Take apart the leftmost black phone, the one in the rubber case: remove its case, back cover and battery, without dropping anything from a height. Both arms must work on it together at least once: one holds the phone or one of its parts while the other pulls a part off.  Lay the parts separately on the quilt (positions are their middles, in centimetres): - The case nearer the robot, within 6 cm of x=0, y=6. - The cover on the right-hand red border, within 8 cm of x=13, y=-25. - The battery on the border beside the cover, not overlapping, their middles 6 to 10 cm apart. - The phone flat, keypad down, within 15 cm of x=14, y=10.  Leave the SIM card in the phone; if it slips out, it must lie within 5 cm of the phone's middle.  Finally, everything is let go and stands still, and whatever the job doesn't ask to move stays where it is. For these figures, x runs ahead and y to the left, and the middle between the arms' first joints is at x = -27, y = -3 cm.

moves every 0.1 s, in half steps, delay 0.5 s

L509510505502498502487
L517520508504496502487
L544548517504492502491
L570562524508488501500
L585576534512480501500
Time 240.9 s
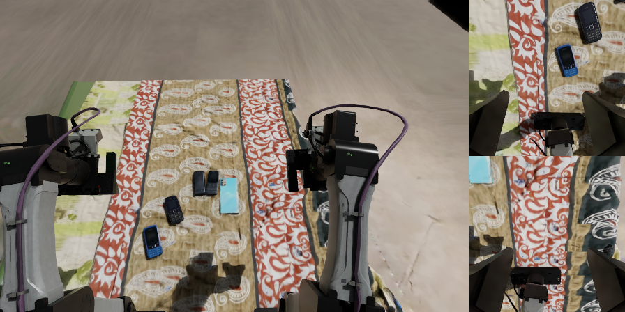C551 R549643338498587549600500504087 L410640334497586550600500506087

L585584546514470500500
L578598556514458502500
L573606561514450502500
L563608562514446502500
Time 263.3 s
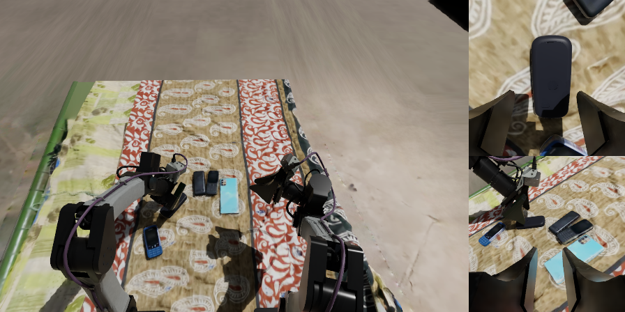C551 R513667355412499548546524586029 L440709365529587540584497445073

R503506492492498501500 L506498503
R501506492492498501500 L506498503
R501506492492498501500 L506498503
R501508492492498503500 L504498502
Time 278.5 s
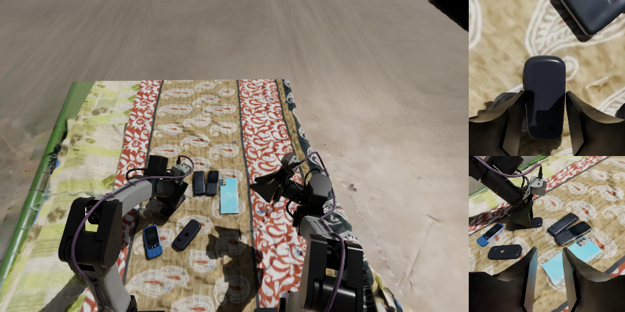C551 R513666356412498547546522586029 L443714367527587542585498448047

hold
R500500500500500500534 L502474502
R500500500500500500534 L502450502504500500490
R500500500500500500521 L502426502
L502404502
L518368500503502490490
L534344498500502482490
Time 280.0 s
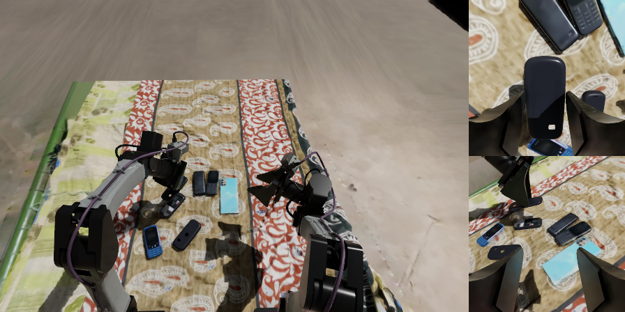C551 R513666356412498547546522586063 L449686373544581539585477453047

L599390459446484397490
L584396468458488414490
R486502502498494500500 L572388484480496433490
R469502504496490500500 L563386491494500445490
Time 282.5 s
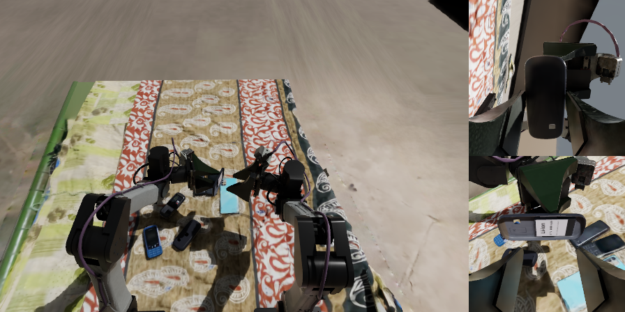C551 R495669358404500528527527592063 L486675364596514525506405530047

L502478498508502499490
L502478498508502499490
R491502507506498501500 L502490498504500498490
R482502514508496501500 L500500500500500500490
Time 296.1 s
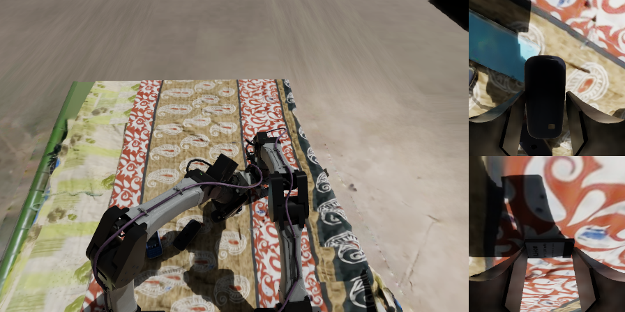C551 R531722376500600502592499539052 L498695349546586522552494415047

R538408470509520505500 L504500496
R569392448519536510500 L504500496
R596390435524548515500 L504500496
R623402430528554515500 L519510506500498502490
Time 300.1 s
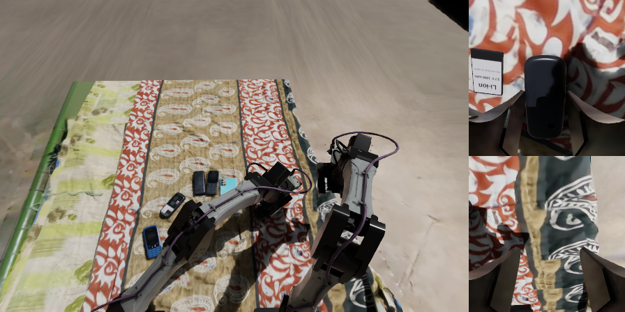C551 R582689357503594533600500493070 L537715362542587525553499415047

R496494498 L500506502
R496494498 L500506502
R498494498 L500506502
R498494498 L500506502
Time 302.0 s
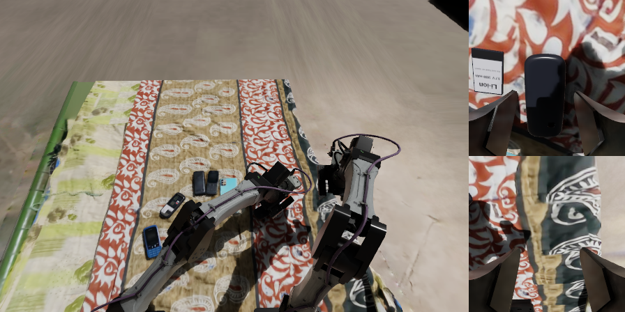C551 R582689355501595531600501493070 L536713361542587525553499415067

R504496504 L450438478
R504496504 L458452483
R504496504 L464456484
R504496504 L483468494
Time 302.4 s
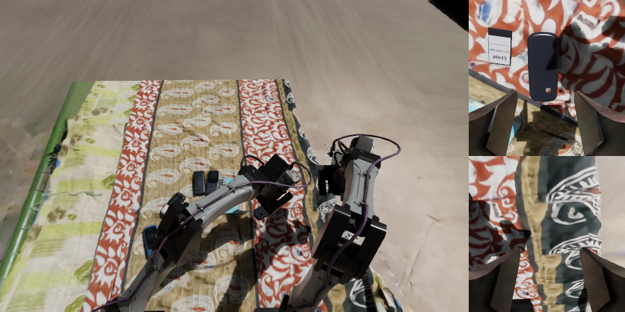C551 R582689355501595531600501494070 L532697357543586526553499415067

R504498502 L494480499500500500500
R504500502 L496480502
L496478502
L496478502
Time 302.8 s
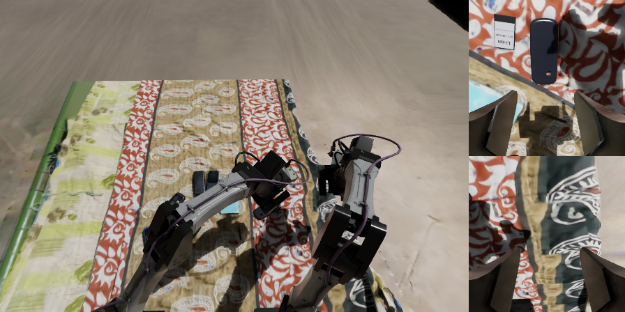C551 R582689355501595531600501494070 L528694355542587526553499415067

L496478502
L496478502
L496480502
L496482502
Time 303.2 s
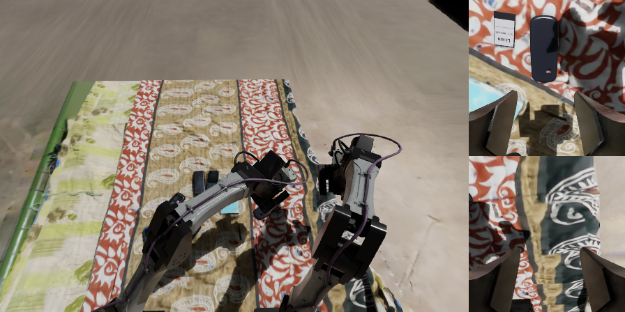C551 R583688355501595531600501494070 L528693355542587525553499415067

L494488499
L494488499
L494488499
L494488499
L494488499
L494490499
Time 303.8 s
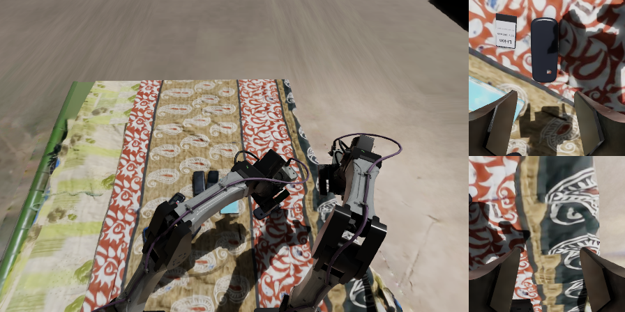C551 R583688355501595531600501494070 L528692355542587526553500415067

L496492500
L496494500
L498494502
L498494502
L498494502
L498494502
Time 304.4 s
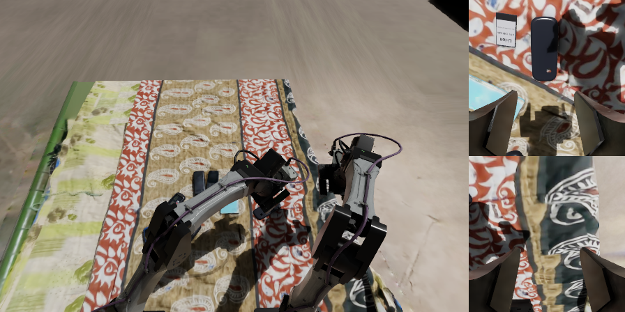C551 R583688355501595531600501494070 L528692355542587525553499415067

L498494502
L498494502
L498494502
L498494502
L498494502
L498494502
L498494502
L500494500
L500494500
L500494500
L500494498
L500494500
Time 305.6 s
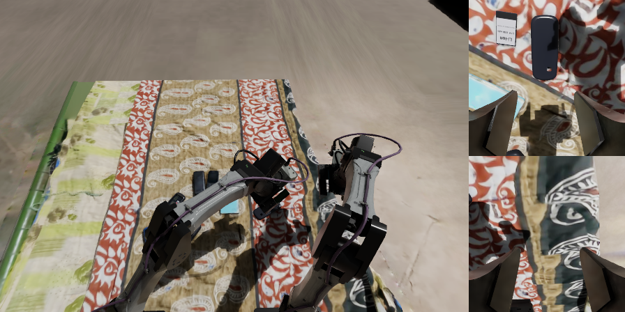C551 R583688355501595531600501494070 L527692355541587525553499415067

L502494498
L500494500
L500494500
L502494498
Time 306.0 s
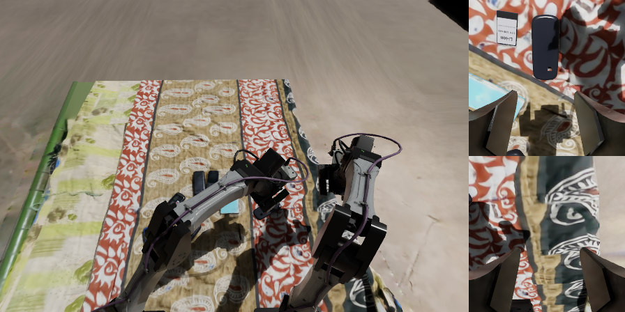C551 R583688355501595531600501494070 L527692355541587525553499415067

L502494498
L502494498
L502494498
L502494498
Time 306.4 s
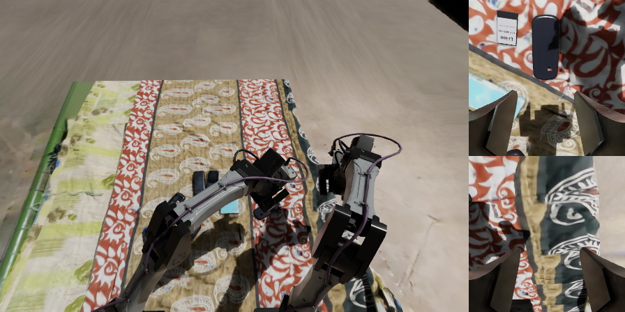C551 R583688355501595531600501494070 L527692355541587525553499415067

done
